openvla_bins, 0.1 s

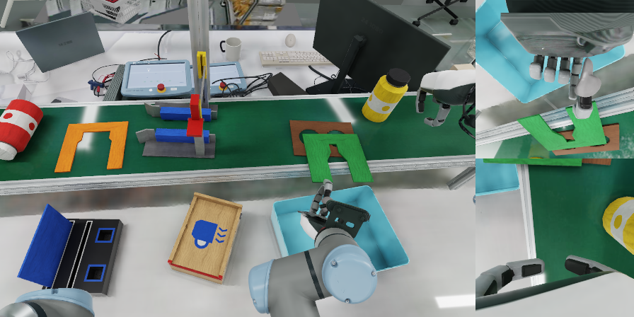R 486 -114 718, -5 56 83, -7 -83 55, 22, tips -26 100 205, -24 140 209, -33 93 138, -54 91 136, -77 93 132. L 236 73 742, 22 -85 48, -1 49 87, 20, tips 4 110 195, 7 148 197, 21 107 130, 41 110 127, 63 116 119. Camera 825, 5 -56 -83

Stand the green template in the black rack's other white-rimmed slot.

128 128 128 128 128 128 67 128 128 128 128 128 128 128 128 128 128 128 128 128 128 128 129 125 129 128 128 128 67 128 128 128 128 128 128 128 128 128 128 128 128 128 128 128
